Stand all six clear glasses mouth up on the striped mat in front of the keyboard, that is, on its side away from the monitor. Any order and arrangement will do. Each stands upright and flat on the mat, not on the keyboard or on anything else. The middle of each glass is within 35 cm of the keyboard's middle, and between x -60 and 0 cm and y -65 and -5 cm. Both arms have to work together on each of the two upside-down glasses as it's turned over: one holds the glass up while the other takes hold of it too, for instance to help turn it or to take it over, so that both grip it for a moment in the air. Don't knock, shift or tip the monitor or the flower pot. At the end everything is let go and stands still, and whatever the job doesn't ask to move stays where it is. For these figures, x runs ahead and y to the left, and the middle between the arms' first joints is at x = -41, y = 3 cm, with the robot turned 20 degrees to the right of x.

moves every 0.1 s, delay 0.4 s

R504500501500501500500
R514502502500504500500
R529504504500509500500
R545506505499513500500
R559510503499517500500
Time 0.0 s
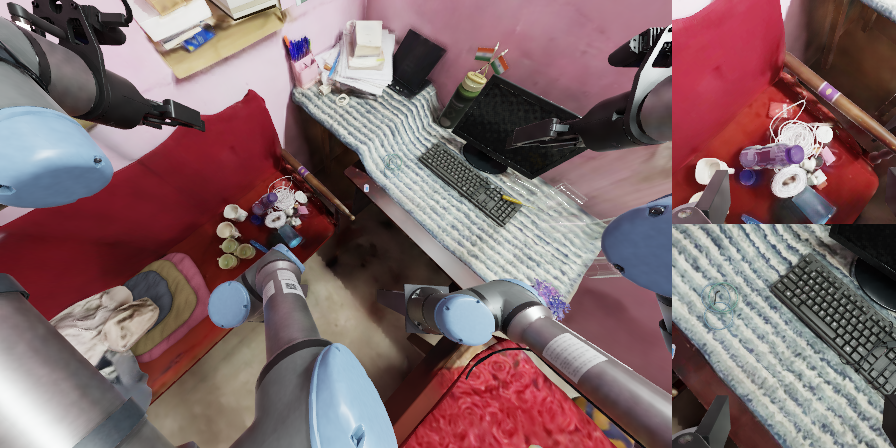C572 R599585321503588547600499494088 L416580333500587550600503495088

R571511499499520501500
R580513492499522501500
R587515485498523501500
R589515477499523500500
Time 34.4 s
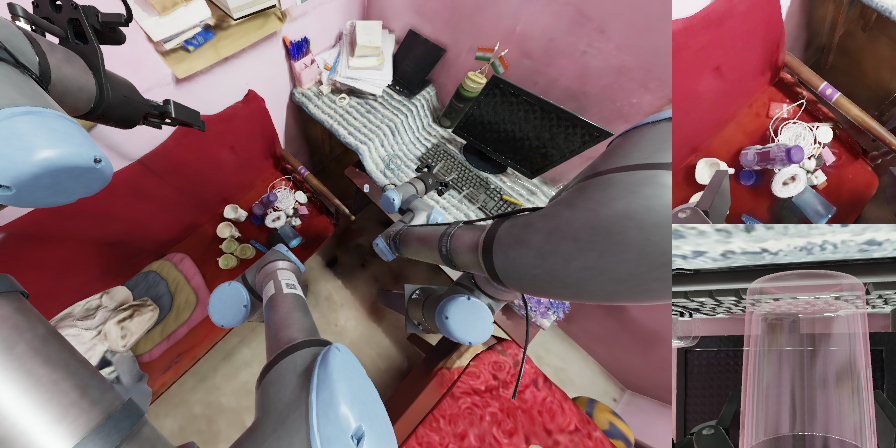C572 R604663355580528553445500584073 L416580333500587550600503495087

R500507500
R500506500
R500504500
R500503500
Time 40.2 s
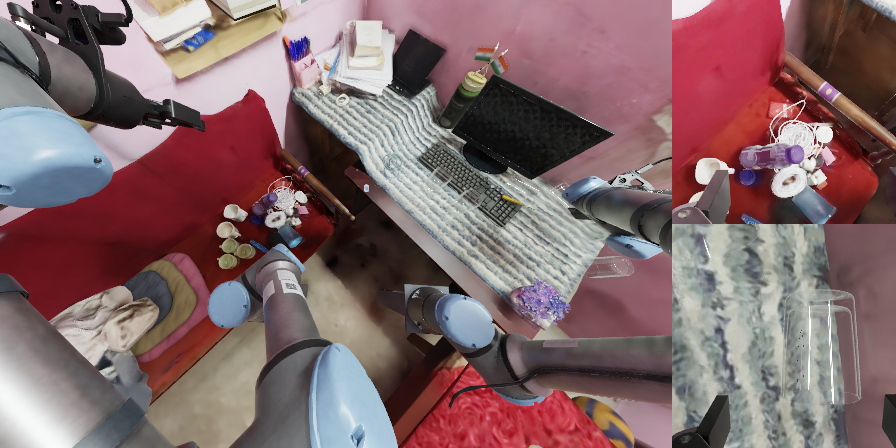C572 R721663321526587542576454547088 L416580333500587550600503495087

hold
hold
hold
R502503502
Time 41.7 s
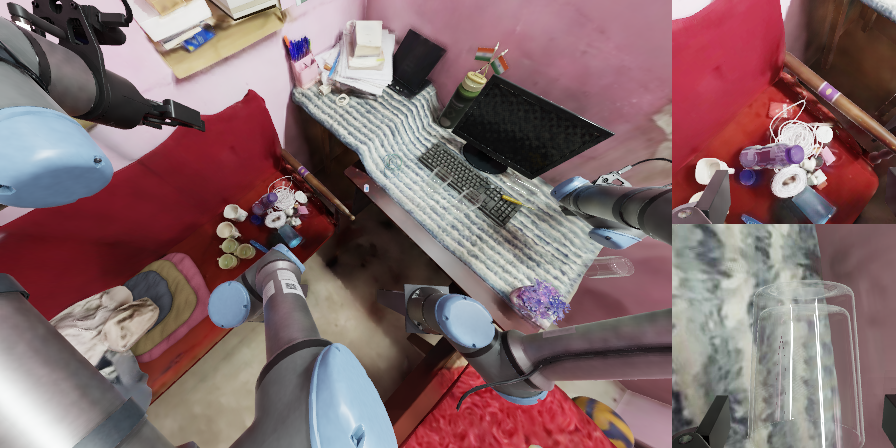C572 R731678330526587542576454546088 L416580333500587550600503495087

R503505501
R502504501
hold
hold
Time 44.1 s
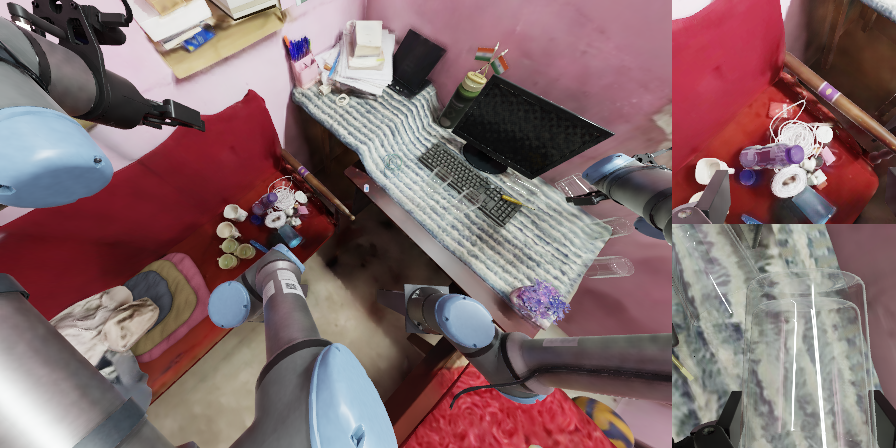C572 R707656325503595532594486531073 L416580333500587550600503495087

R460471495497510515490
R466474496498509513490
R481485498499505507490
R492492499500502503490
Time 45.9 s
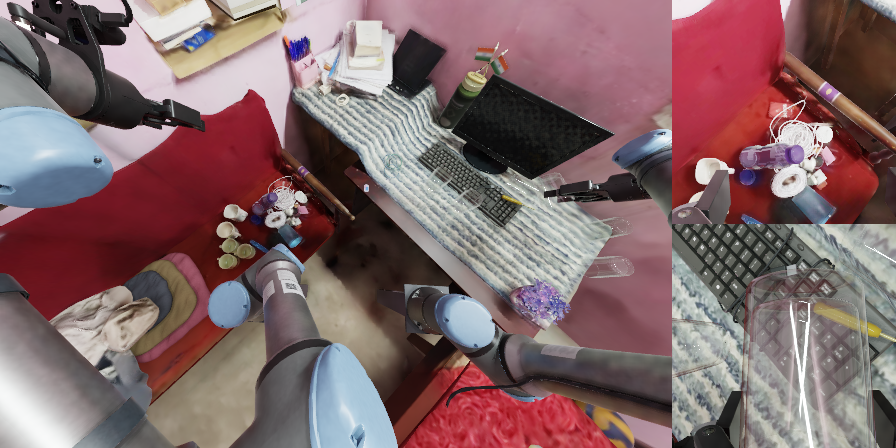C572 R666652316455587519585549481073 L416580333500587550600503495087

R435519474466526530490
R438513475464526529490
R444508478463524528490
R449504480463521526490
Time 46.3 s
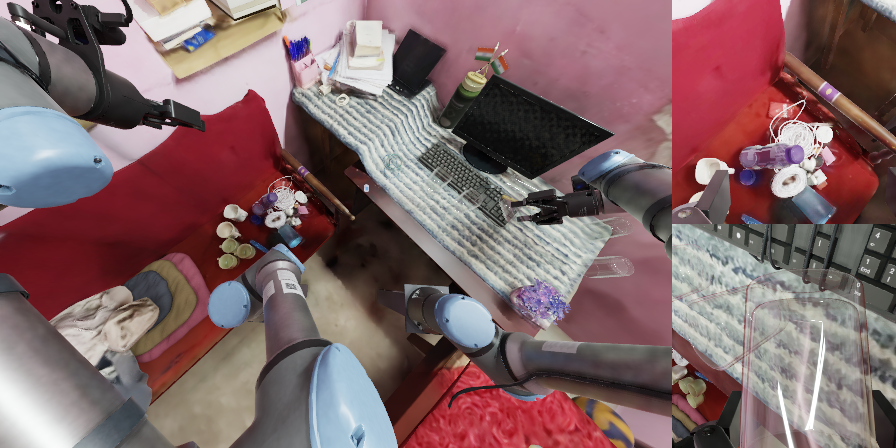C572 R642662306428569510549561437073 L416580333500587550600503495087

R456502483466518523490
R463500486469515520490
R471499489474512516490
R479499493480508512490
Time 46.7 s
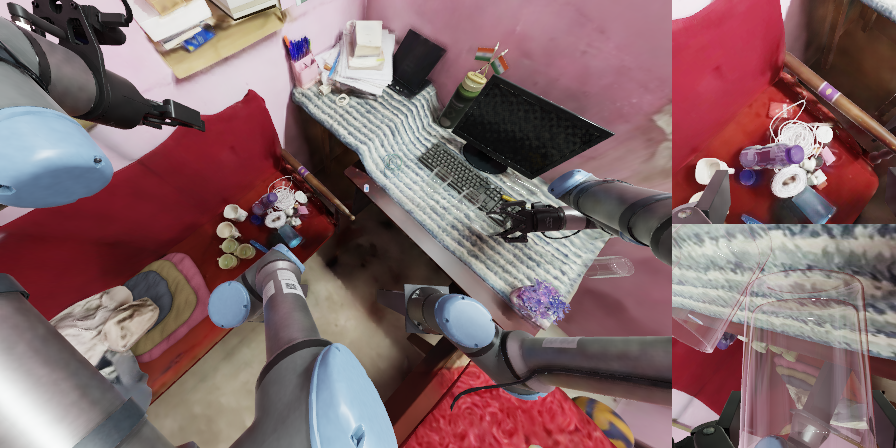C572 R624664299412547508512538408073 L416580333500587550600503495087

R488499495488505507490
R494500498495502503490
R498501498
hold
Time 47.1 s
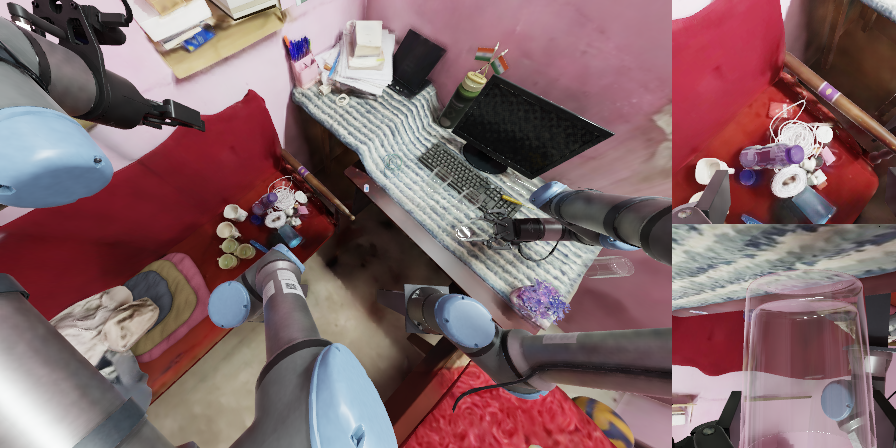C572 R613664295405530510491505401073 L416580333500587550600503495087

hold
hold
R499506499
R500512499
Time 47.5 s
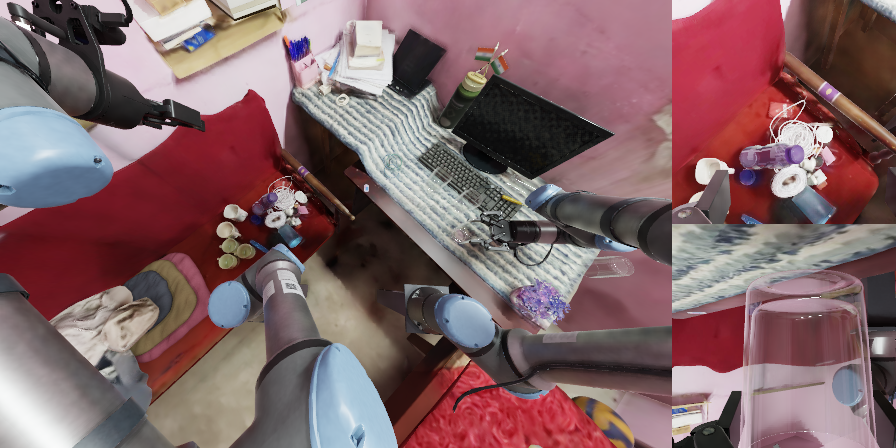C572 R611664295405528510489501401073 L416580333500587550600503495087

R500514499
R500512499
R499508499
R500507500
R500504500
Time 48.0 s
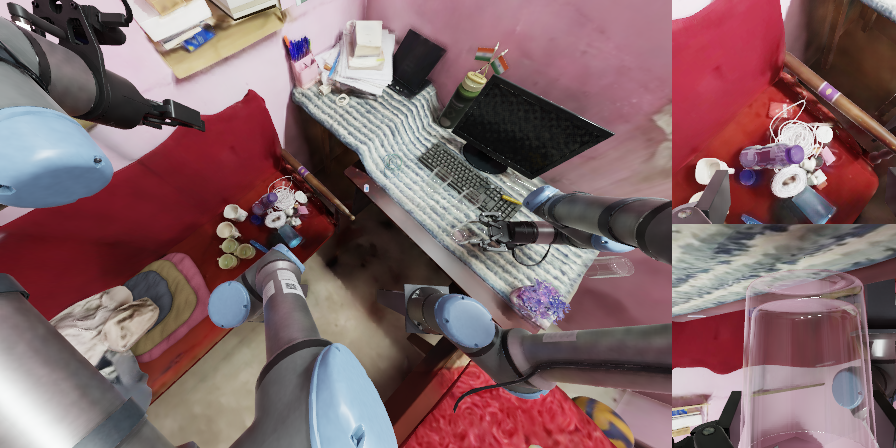C572 R611667295405528510489500401073 L416580333500587550600503495087

R500503500
R500501500500500500515
R500501500500500500515
R500501500499500500515
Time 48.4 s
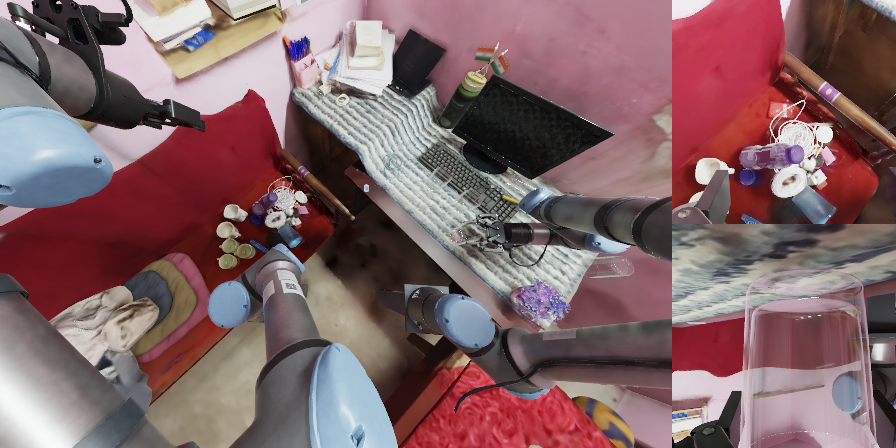C572 R611669295404528510489500401073 L416580333500587550600503495087

R500500500499500500511
hold
hold
hold
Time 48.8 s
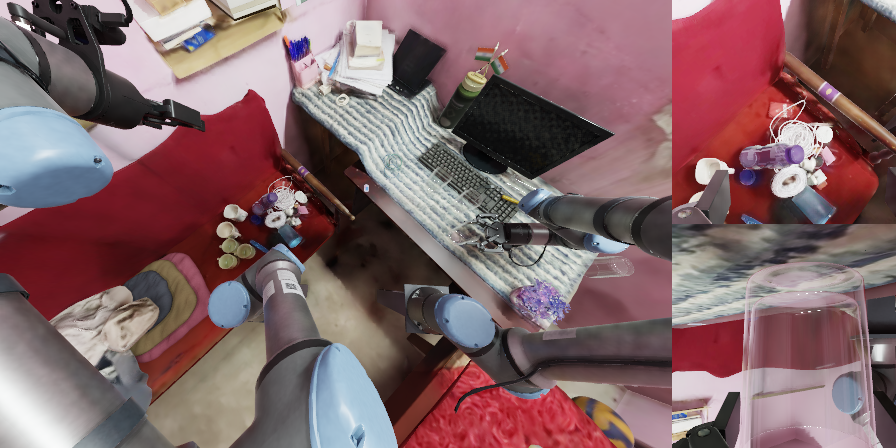C572 R611669295405528510489500401088 L416580333500587550600503495087

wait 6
R504497499
R507494499
R517486498
R523480498
R533472502499501498500
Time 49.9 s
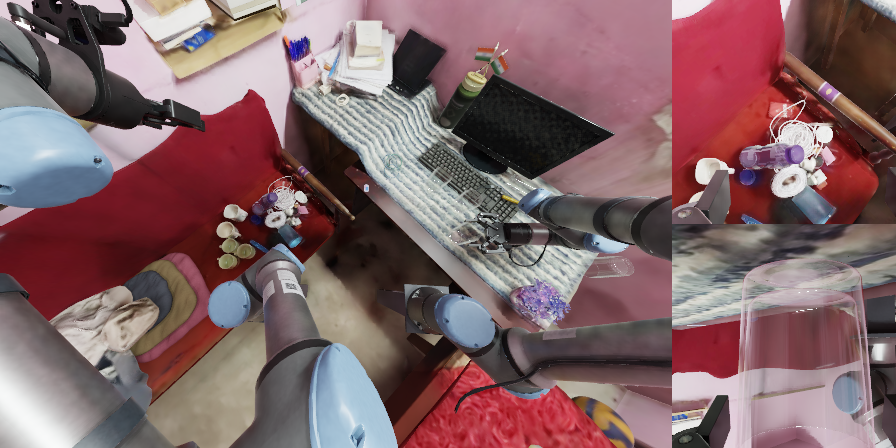C572 R611669295404528510489499401088 L416580333500587550600503495087

R537468506497502496500
R539466515495503492500
R538468520493504490500
R536469524492505488500
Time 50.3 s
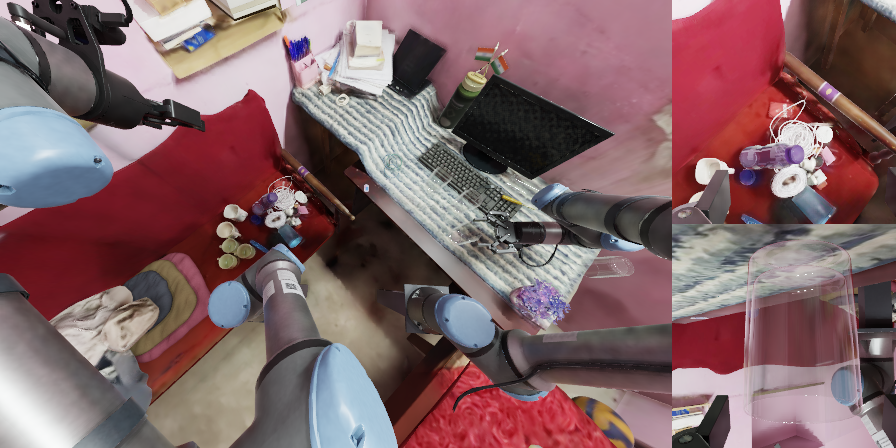C572 R621661295405529510489499401088 L416580333500587550600503495087

R536469524491505488500
R532473521492504489500
R527477518494503491500
R515488509497502495500
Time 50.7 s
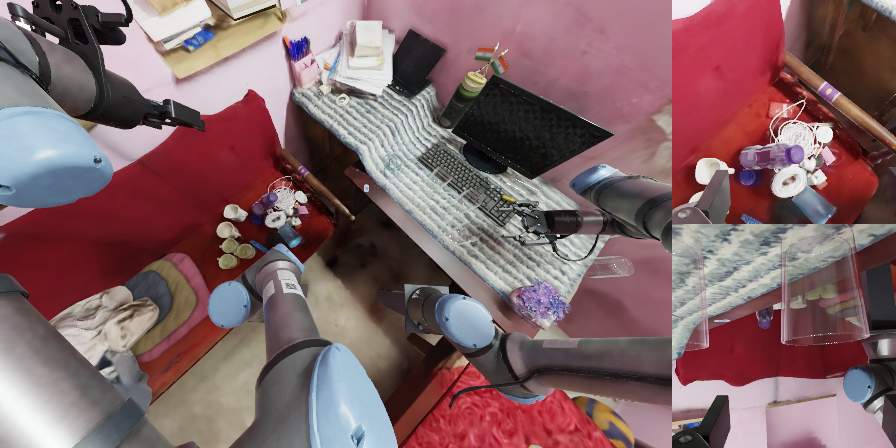C572 R635649302410542512483492402088 L416580333500587550600503495087

R506495504
hold
hold
hold
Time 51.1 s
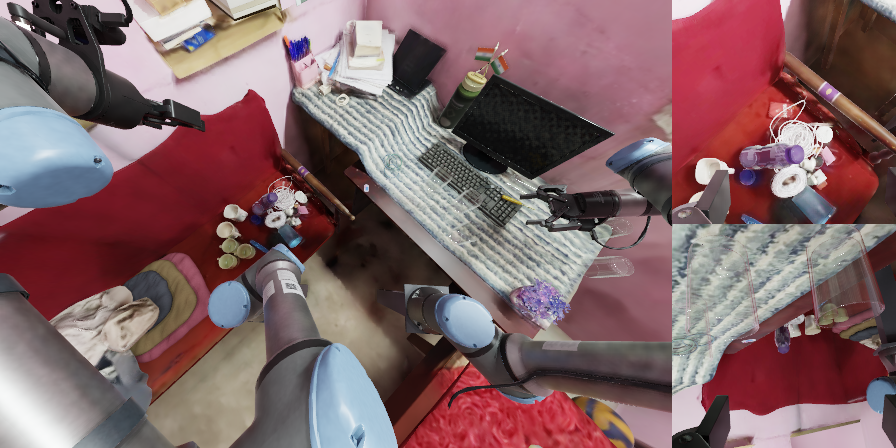C572 R643642308415552512479487403088 L416580333500587550600503495087

R506503503499501499500
R522511512497503495500
R545523524494507490500
R567533535491511485500
R583539543489515483500
R591541546490518482500
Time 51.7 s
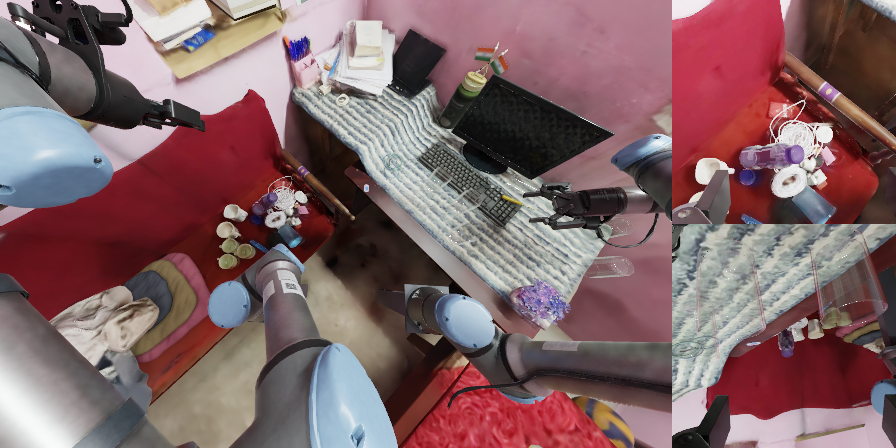C572 R648644310418555513476486404088 L416580333500587550600503495087

R591539544491520482500
R584534539493520484500
R569527531495517487500
R545518519497511492500
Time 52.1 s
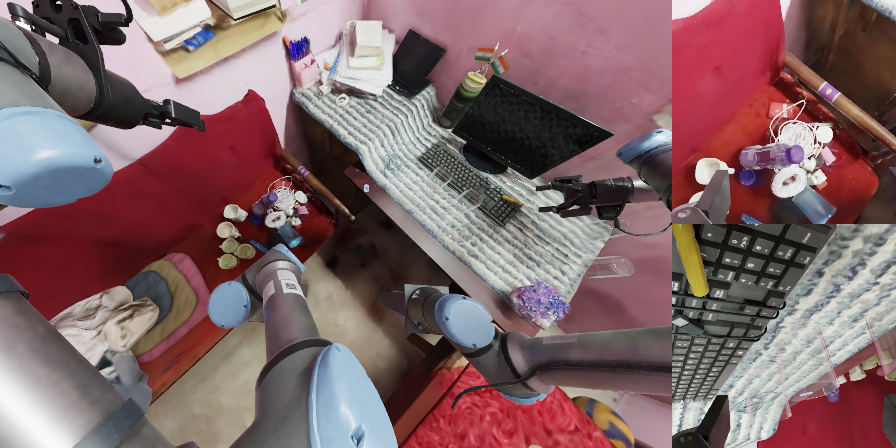C572 R678657326435573519454482413088 L416580333500587550600503495087

R520508508499505496500
R505503502
R501502500
hold
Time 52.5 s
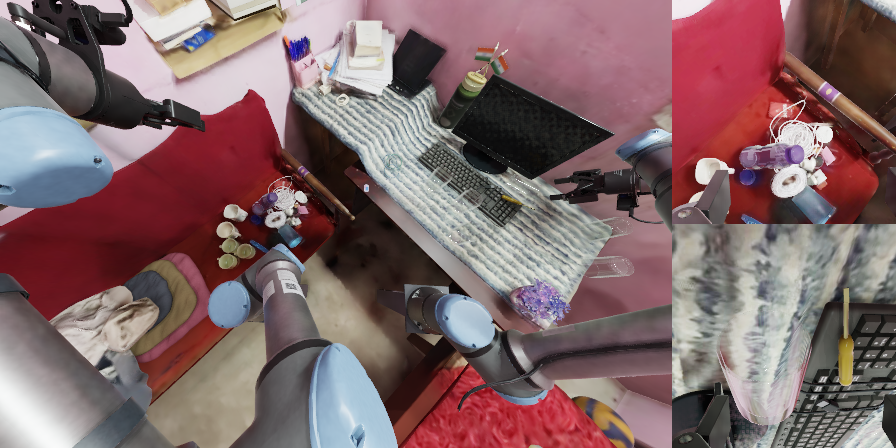C572 R699666336450583526437486424088 L416580333500587550600503495087

hold
hold
hold
R498506502
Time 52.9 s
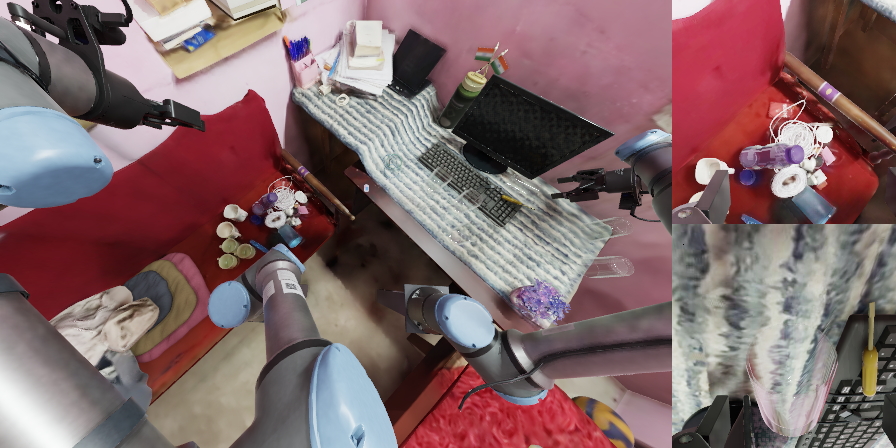C572 R701666336452584526436486425088 L416580333500587550600503495087

R496509504
R494513506
R493514506500500501500
R493515506
R493514506
R493514506499500501500
R492514506
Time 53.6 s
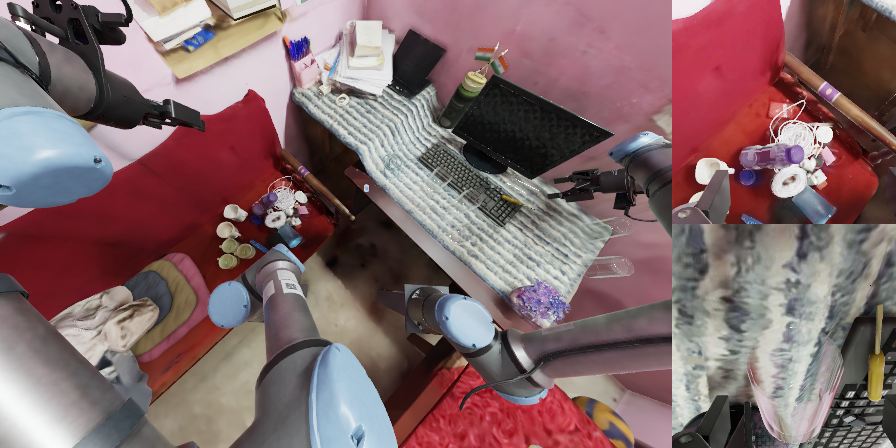C572 R699670338451583526436486425088 L416580333500587550600503495087

R492515506
R491514506
R491514505
R491513504
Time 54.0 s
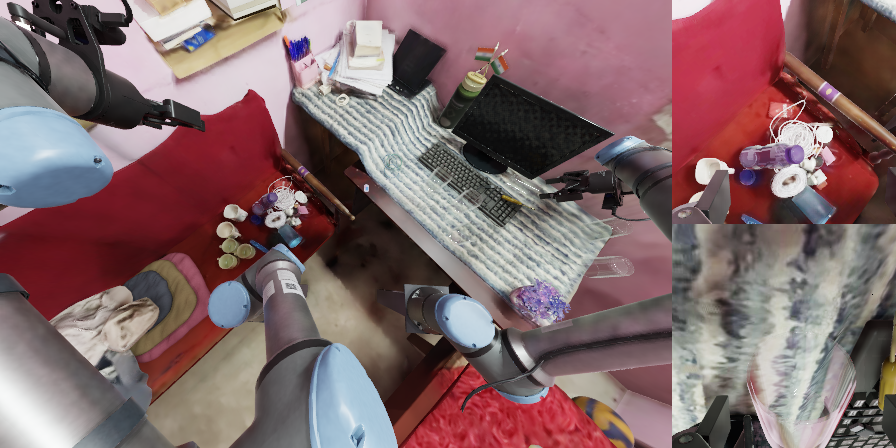C572 R697675340451583526436485425088 L416580333500587550600503495087

R493512503
R493510503
R495507502
R496505502
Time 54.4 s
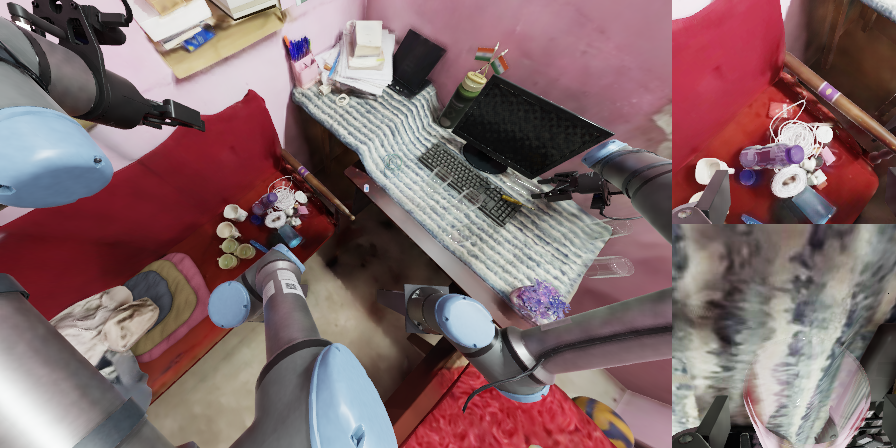C572 R694679342451583526436485425088 L416580333500587550600503495087

R498503501
R498502501
R499501500500501500460
R499500500500501500460
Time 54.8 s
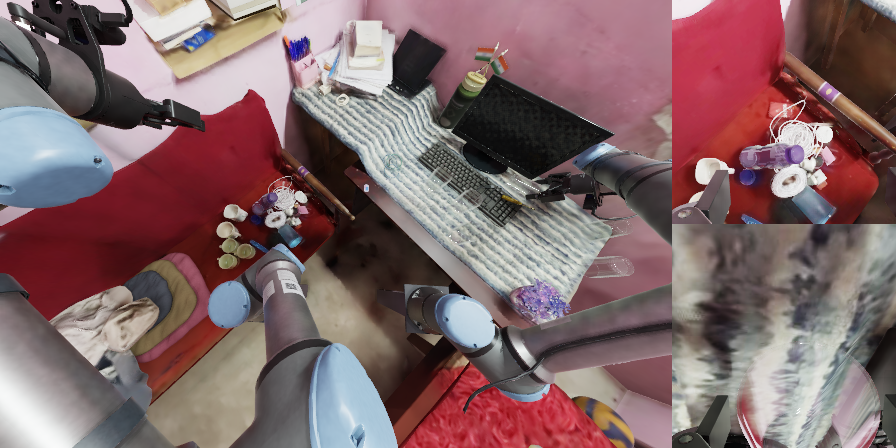C572 R693681343451583526436485425088 L416580333500587550600503495087

R499500500500500500460
R500498500500500500460
R500498500500500500460
R501498500500500500460
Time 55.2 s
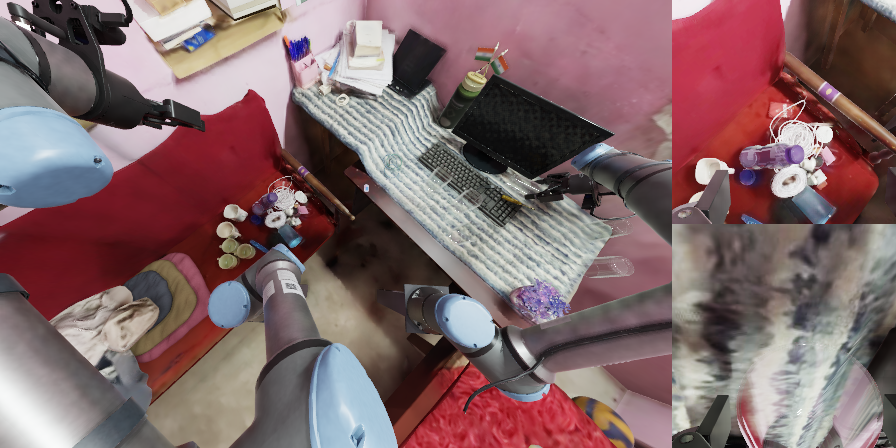C572 R692682343451583526435485426074 L416580333500587550600503495087

R502494498
R503491496
R505483490
R507476487
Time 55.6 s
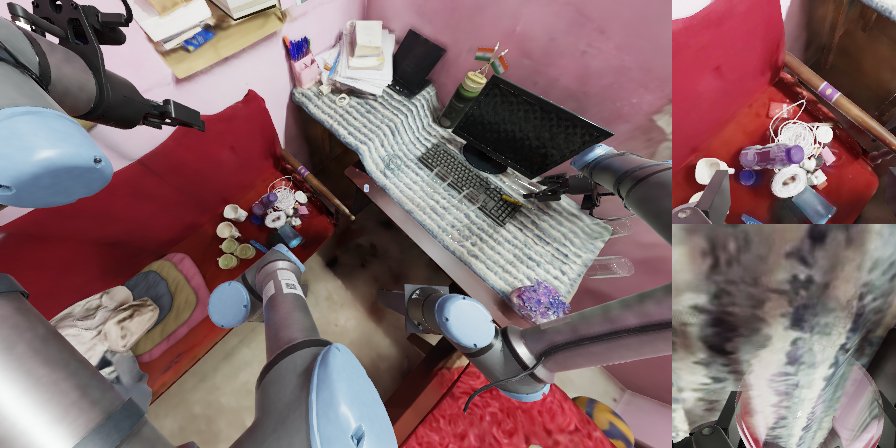C572 R692682343450583526435484426074 L416580333500587550600503495087

R502466483498499498490
R495461482495498497490
R483455481492496495490
R474455482489495494490
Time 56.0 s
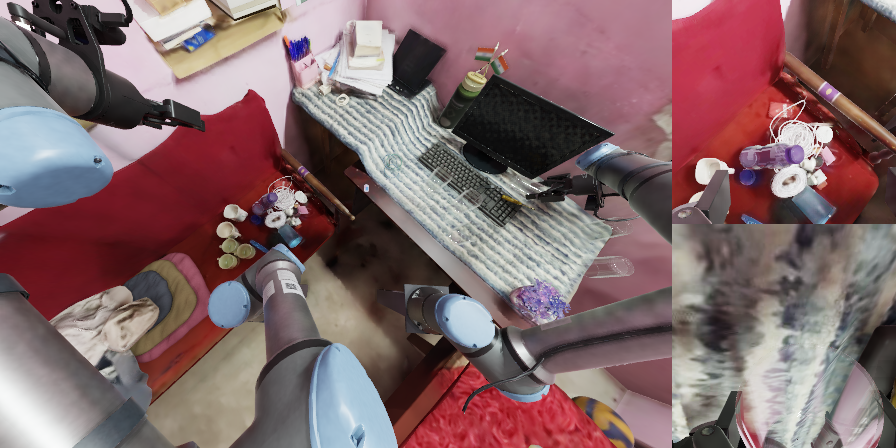C572 R693676339450583525435484425074 L416580333500587550600503495087

R468453482488495493490
R468453483488495493490
R468453482488495494490
R468453483488495494490
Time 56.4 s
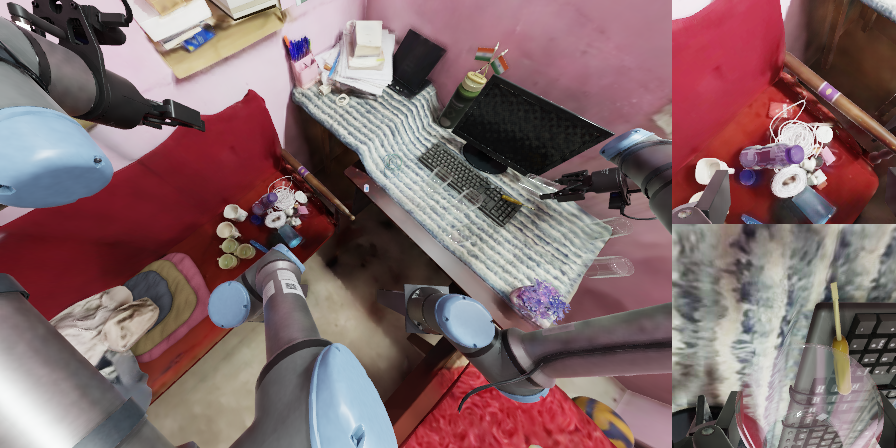C572 R688663333453587516438480424074 L416580333500587550600503495087

R469455483489496494490
R471455484490496494490
R476463486491496495490
R480468488492496496490
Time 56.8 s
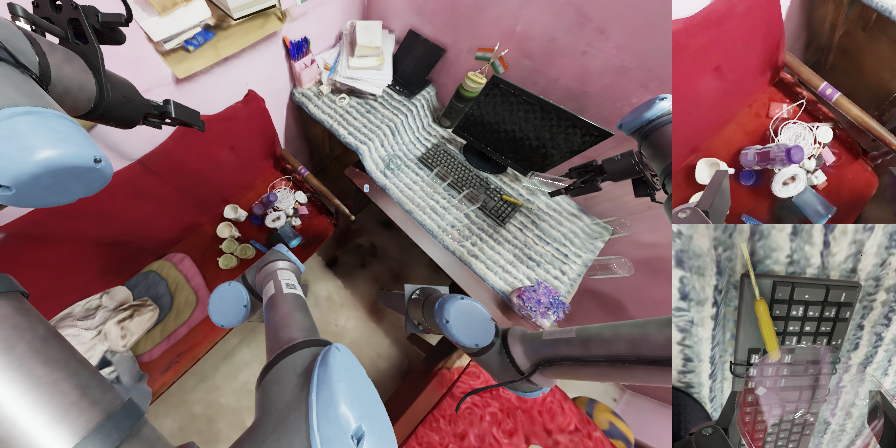C572 R676647326460591498441472424074 L416580333500587550600503495087

R489481494496498497490
R495490498
R500498500
hold
